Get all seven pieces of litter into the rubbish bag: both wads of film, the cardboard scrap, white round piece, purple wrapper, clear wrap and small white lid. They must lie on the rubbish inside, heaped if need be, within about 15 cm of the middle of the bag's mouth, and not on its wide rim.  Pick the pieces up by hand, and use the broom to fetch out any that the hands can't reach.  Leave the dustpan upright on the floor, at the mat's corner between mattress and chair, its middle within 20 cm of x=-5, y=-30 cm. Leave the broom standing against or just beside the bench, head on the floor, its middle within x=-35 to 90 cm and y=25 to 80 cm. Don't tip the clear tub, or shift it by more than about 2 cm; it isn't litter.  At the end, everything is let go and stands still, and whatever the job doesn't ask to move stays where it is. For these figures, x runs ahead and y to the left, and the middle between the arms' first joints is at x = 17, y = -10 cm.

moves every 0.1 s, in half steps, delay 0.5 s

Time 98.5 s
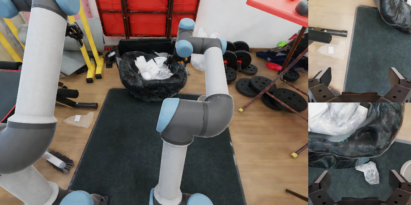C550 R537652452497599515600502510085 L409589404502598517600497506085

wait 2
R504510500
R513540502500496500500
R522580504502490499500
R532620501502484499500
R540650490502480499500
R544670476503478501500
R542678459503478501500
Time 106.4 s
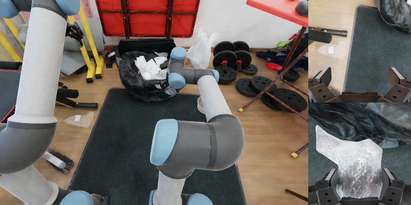C550 R523671428492598521588496548064 L409589404502598517600497506085

R426522665523460492490
R423530651525460491490
R420538634523462492490
R422542615522464490490
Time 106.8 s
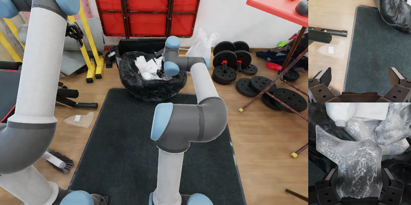C550 R515668459490594532575486565064 L409589404502598517600497506085

R426546595519468489490
R434546575518472490490
R445542557514476492490
R457534539511482494490
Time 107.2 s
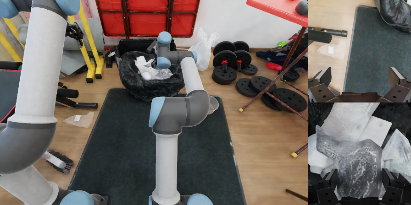C550 R502670488486589543555471578064 L409589404502598517600497506085

R473526522505490497490
R487518509
R496514505
R498512501
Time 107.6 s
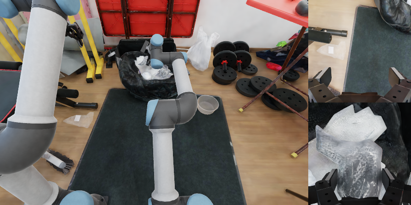C550 R489676505482584551536457583064 L409589404502598517600497506085

R498512501
R498512501
R498510501
R498512501
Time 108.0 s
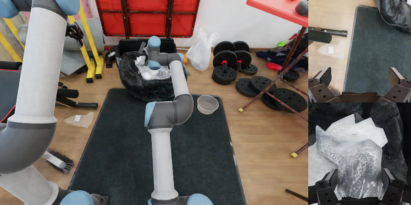C550 R485678509480582554531453583064 L409589404502598517600497506085

R498512501
R498510501
R497510499
R497512499
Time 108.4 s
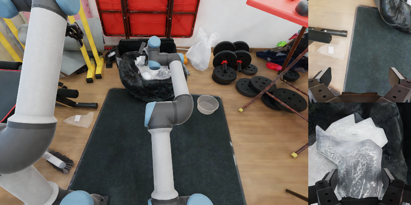C550 R485678509480582554531453583064 L409589404502598517600497506085

R499512498
R500508500
R500506500
R498504501
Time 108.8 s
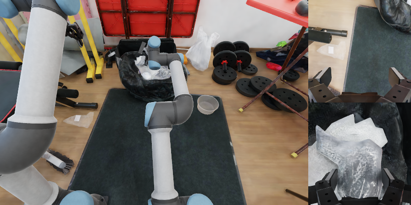C550 R485678509480582554531453583064 L409589404502598517600497506085

R500508500
R500508500
R500510500
R500506500
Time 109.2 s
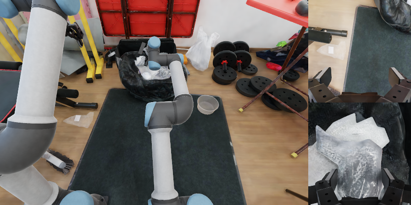C550 R485679509480582553531453583064 L409589404502598517600497506085

R500506500
R500506500
R500506500
R500506500
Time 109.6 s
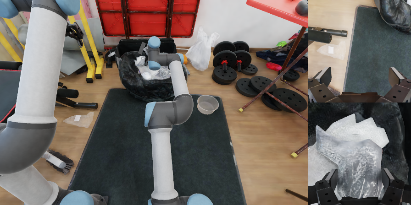C550 R485679509480582553531453583064 L409589404502598517600497506085

R501506502
R501504502
hold
R500504500
R500504500
R500516500
R500528500
R500536500
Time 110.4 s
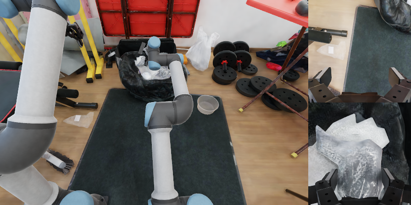C550 R485679509480582553530454583064 L409589404502598517600497506085

R502532499
R502522499
R500508500
hold
R500496500503498501521
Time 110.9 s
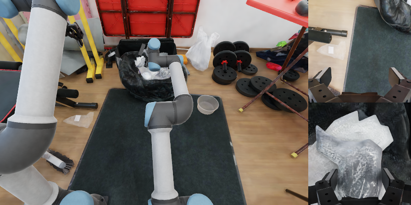C550 R485683509480582553530454583064 L409589404502598517600497506085

R502500499500498500521
R502498499500500500521
R503496501500500500512
hold
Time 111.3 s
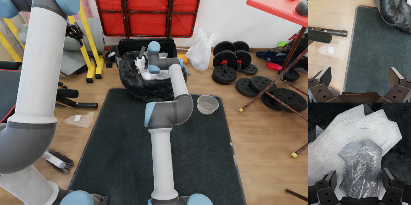C550 R485687509480582553530454583064 L409589404502598517600497506085

hold
R503498501
R503498501
hold
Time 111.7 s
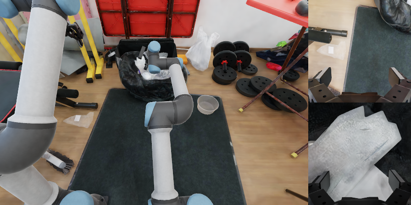C550 R485686509479582553530454583085 L409589404502598517600497506085

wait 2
R516478482
R531456465
R507436437502494495500
R474430423501488490500
R461448437501488490500
R472466461501492493500
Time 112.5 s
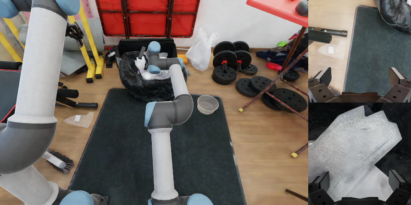C550 R485686509479582553530454583085 L409589404502598517600497506085

R479484477500494496500
R478484476500494496500
R477486474500494496500
R477484474500494496500
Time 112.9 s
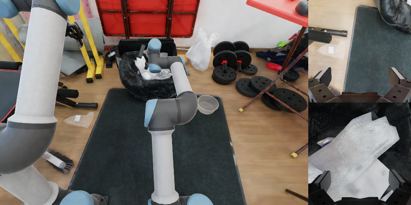C550 R485676498480583553524452584085 L409589404502598517600497506085

R477484474500494496500
R478484476498494496500
R484492484
R485494485499496498500
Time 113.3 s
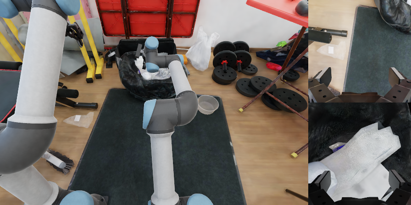C550 R481672493481583552520451585085 L409589404502598517600497506085

R485492485
R481490481501496497500
R483490482
R484492484501496497500
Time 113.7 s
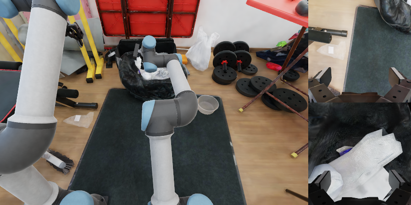C550 R478669489481584551516451586085 L409589404502598517600497506085

R485492485501496497500
R486494487
R486494487499496498500
R487496489
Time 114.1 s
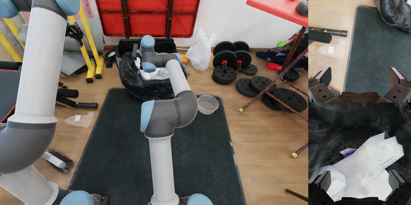C550 R477668487481584551514451586085 L409589404502598517600497506085

R487496489
R488494491501498497500
R488494491
R489496492
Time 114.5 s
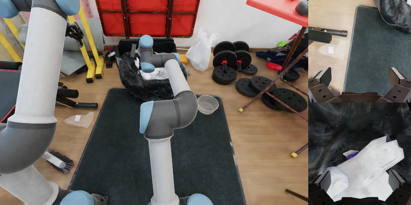C550 R475667485482584551512450586085 L409589404502598517600497506085

R491498491
R492498493499498498500
R492498493
R492496493
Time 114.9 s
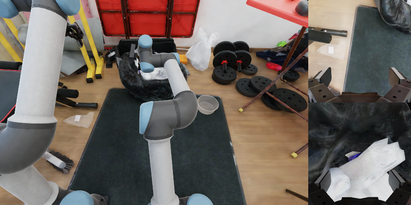C550 R474666483482584551510450586085 L409589404502598517600497506085

R492498493
R490498494
R490500494500498500500
R492500493
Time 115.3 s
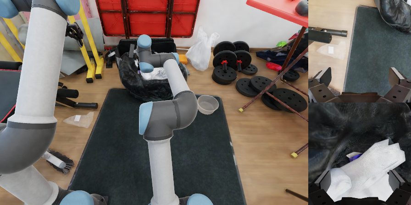C550 R473665482482584551509450586085 L409589404502598517600497506085

R492498493
R492498493499498498500
R491498491
R492498493
